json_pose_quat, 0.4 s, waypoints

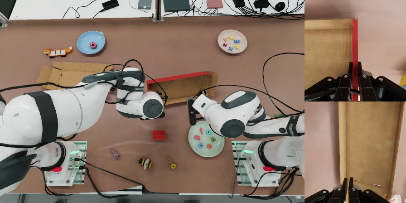R 268 -201 153, 57 6 -82, 81 13 57, 7. L 312 59 115, 48 7 -87, -12 99 1, 10. Camera -12 26 938, 33 2 -94, -1 -100 -2
{"right": {"position": [0.268, -0.201, 0.153], "rotation": [0.206, 0.623, 0.723, 0.216], "gripper": 0.007}, "left": {"position": [0.312, 0.059, 0.115], "rotation": [0.249, -0.059, 0.966, 0.021], "gripper": 0.010}}

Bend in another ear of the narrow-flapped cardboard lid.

{"right": {"position": [0.287, -0.233, 0.152], "rotation": [0.088, 0.655, 0.745, 0.092], "gripper": 0.008}, "left": {"position": [0.315, 0.083, 0.113], "rotation": [0.048, -0.062, 0.997, 0.003], "gripper": 0.000}}
